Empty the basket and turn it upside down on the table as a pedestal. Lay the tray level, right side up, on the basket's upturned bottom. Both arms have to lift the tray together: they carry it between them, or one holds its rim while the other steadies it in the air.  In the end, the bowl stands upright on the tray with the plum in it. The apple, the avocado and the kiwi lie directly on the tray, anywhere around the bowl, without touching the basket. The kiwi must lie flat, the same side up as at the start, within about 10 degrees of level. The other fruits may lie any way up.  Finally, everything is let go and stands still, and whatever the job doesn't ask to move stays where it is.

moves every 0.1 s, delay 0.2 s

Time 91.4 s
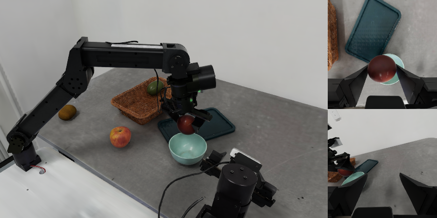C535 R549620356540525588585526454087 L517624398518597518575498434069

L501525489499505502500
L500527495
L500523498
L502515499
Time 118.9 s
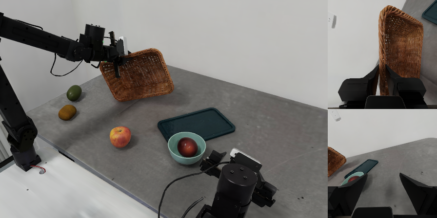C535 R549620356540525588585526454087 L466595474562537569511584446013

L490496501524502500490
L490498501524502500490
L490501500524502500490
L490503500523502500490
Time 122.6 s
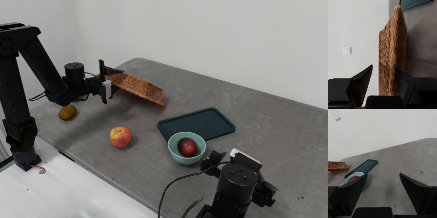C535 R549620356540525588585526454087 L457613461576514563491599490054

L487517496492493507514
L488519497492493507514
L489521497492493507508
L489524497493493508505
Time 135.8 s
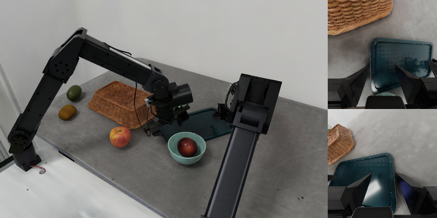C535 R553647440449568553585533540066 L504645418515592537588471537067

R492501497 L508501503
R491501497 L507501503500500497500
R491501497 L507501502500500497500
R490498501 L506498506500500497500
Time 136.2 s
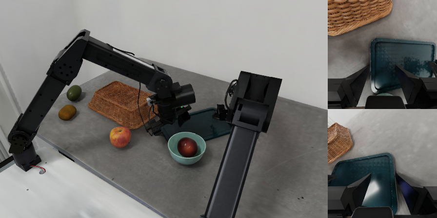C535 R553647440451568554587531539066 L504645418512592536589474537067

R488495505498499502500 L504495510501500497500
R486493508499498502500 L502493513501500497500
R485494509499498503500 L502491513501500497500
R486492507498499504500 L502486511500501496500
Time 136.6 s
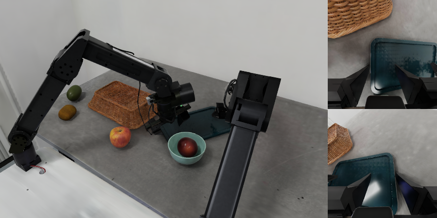C535 R553646442452569555587530539066 L504645420512592536589474537067

R486489507498499503500 L503483510500501496500
R487486506498499503500 L504480509500501496500
R488486505498498503500 L504480507500501497500
R490492501498498503500 L506485504500501497500
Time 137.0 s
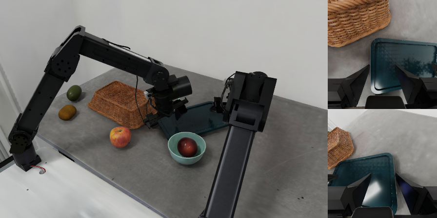C535 R551642446452568555587530539066 L502641424512592536589474537067

R491499498498499503500 L507491501500501496500
R491502497498499503500 L508496500500501496500
R491502498498498503500 L508496500501501496500
R491499498499498503500 L508496501501500496500
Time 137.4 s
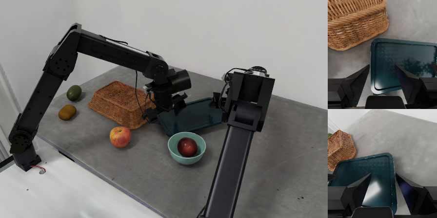C535 R550639447452569554587530539066 L501638426511593536589475537067

R491499499499498503500 L508496501501500496500
R491500499499498503500 L508496501501500496500
R491499499499498503500 L508496501501500496500
R491500499499498503500 L508496501501500496500
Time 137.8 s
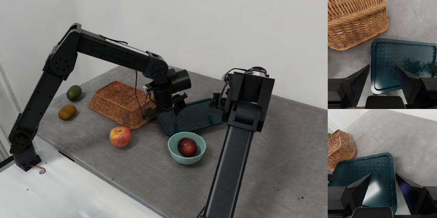C535 R550639447452569554587530538066 L501638426511593536589475537067

R491500499499498503500 L508496501501500496500
R490501498499498503500 L506497501500500497500
R489500498499498504500 L505498501
R489501498499498504500 L504498501
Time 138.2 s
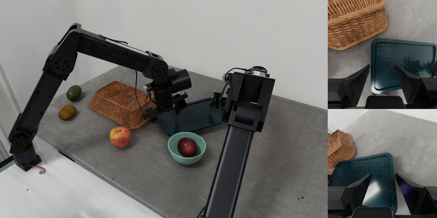C535 R551639447453569555588530538066 L502637426513592536589473537067

R488500498499497504500 L504498501
R488500498499497504500 L504498501
R488499498499498504500 L504498501
R488499498499498504500 L504498501
R489499498499497504500 L504498500
R488499498499497504500 L504498500
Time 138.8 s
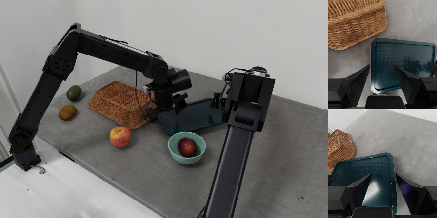C535 R551639447453569555588530538066 L502637426513592536589473537067

R488499498499497504500 L503499501
R487500498499497504500 L502499501
R487500498499497504500 L502499500
R487500498499497504500 L502499500
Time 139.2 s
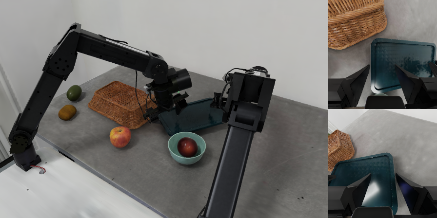C535 R551639447453569555588529538066 L502637426513592536589473537067

R487500498499497504500 L502499500
R487500498499497504500 L502499500
R487500498499498504500 L502499500
R488500498499498504500 L502499501
R489499498499498504500 L503499501
R490497499499498503500 L503499501
R490498498499498503500 L503499501
R490498498500498503500 L503498502
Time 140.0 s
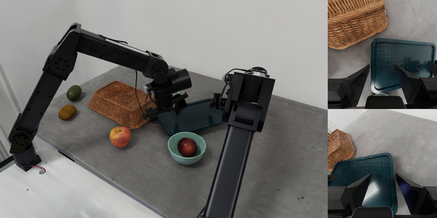C535 R551639447453569554588530538066 L502637425513593535589473537067

R490499498499498503500 L503498502
R490498499499498503500 L504499502
R490497499500498503500 L504498501
R490499499500498503500 L504498501
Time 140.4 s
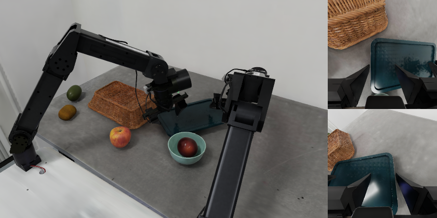C535 R551639447453570554588530538066 L502637425513593535589474537067

R490499499500498503500 L504498502
R490497499499498503500 L504499502
R490497499499498503500 L504499502
R490498498499498503500 L504498502
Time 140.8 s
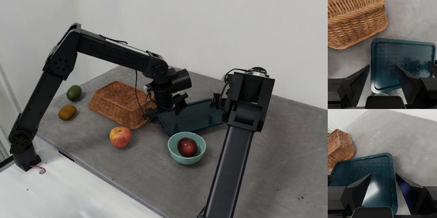C535 R551640447453569554588530538066 L502637425513593535589474537067

R491499498499498503500 L504498502
R491499498499498504500 L504498502
R485491498499500504500 L498490506501502498500
R479483499499503504500 L492482511501505498500
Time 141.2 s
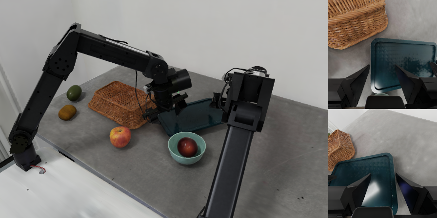C535 R551639447453569554588530538066 L502637425513593535589474537067

R474475500500504503500 L487475514501507498500
R471470502501504503500 L486474515501507498500
R468473501500505504500 L486477513501508499500
R467476500499506504500 L486480513500509499500
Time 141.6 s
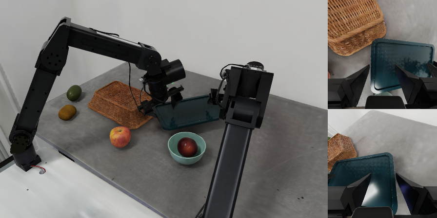C535 R548634447457570557590529533067 L497630429515592535590473533067

R464479501500506504500 L483483513500511498500
R461480502501507505500 L481486514499512498500
R461484504501508505500 L481490514499513497500
R462487505502508504500 L482494514498514497500
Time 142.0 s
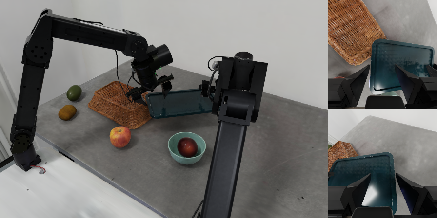C535 R540627447464571561593529522067 L488622436517592535593474524067

R461489505502508503500 L483498512497515496500
R462489506503509503500 L483500511497516496500
R462489507504509503500 L484502509496517496500
R463488509505509503500 L484502507496517496500
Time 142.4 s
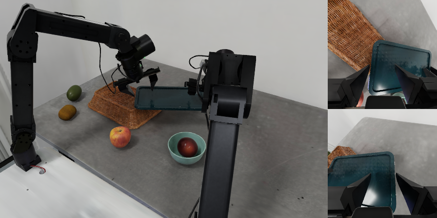C535 R529626446472573563595530508067 L476620445520592534596474513067

R464488509505509502500 L485503505495517496500
R464486510506510502500 L485503504494518497500
R465486510506510502500 L486503503494518497500
R465485511506510502500 L485504501493518496500
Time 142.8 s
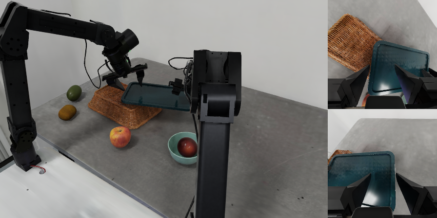C535 R518627446480574565595529495067 L465619454525591532597474500067

R466484512507511501500 L486504500493519496500
R467484512507511501500 L486505499492519496500
R468483514508512501500 L486505498492519496500
R469483515508512502500 L486505497491519497500
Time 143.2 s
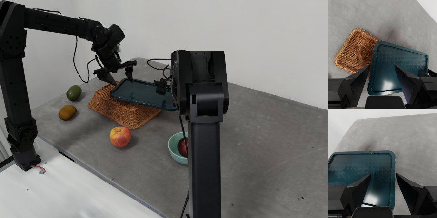C535 R506627446490575566595528483067 L455619462529591529596474486067

R470484514507513501500 L486506497491519497500
R471485514507514501500 L486506495490518497500
R472485514507514501500 L486506494490518497500
R473485514507514501500 L487506494490518496500
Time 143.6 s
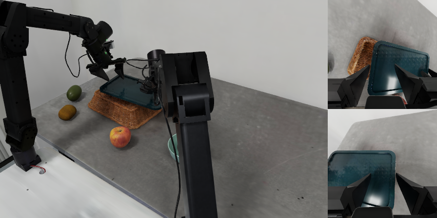C535 R493627447499574567592527471067 L446618471532591525593475472067

R475486513507515500500 L486507494490518496500
R476487512508515500500 L485508494489518496500
R484494511508513500500 L488515491489515497500
R492501511507512500500 L492522488490512497500
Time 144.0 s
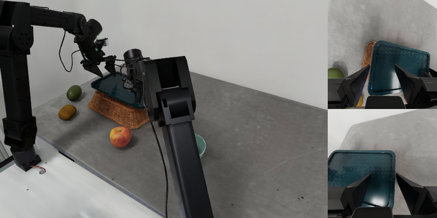C535 R480627448508574567588526460067 L437618478535592519587475458067

R502506512507510499500 L500525483490509496500
R509506513507508499500 L505525480490506496500
R511498513508507499500 L506518479491504496500
R510496511507505499500 L507511479491503497500
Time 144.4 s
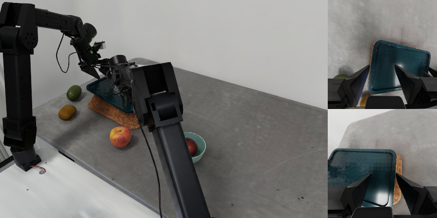C535 R473632447512574566585527455067 L432624481537592514583475450067

R517494506506505499508 L500507484491503497508
R526493501505505498508 L488507491492502499508
R533488499505506498516 L481505494492501500516
R536482501507506498512 L481504494492502500512
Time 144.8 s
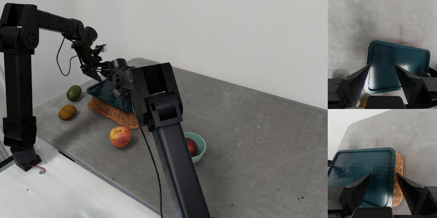C535 R473634447511574567585529455071 L433626481540591512581472449071

R531468503507506497508 L488489490492502499508
R525456504506506497500 L493477486491502499500
R529457495507506495500 L503478471492505500500
R536465486508506494500 L509487457493508502500
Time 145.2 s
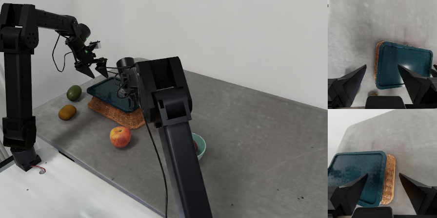C535 R479630444510573567584530455085 L426622485539591513581472449085

R538475487508507494500 L510495454493509503500
R540481486509508493500 L510502453494509503500
R541483483510508493500 L509509451494509504500
R543484480511509493500 L511510450495510505500
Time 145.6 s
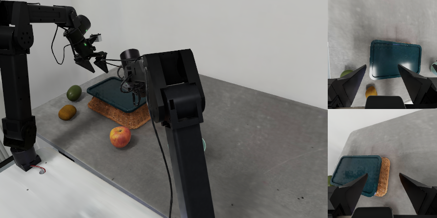C535 R485621436511571569585530456085 L430614477539591511577474442085

R535483491510508494500 L507508462495508503500
R535483491510508494500 L506508463495507503500
R539485484510508494500 L507510457495508504500
R544484479510509493500 L511509449496510505500
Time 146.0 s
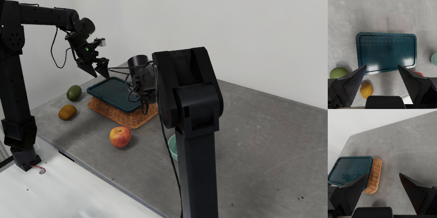C535 R493620428514567573585529456085 L434615466536593510572479434085

R535483489510509494500 L506508462495507504500
R534484488510508494500 L504509463495506504500
R538485482510508494500 L505511457495507505500
R543484477510509493500 L509510449496509506500
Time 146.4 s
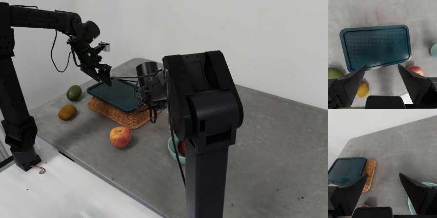C535 R501619419517563576585529457085 L439615455534594509565483426085

R534483487509508494500 L504508463495506505500
R534484486509508494500 L502509464495505505500
R538485480509508494500 L503511458496507506500
R542485475510509494500 L506510450496509507500
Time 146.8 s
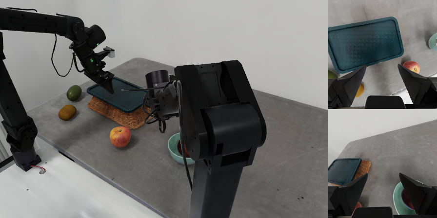C535 R508618411520558579586528457085 L444616444532594508558488420085

R532485486509508495500 L501509463495506506500
R531485485509508495500 L499509464496505506500
R535485479509508494500 L500511458496507507500
R540484474510508494500 L504510452496509508500
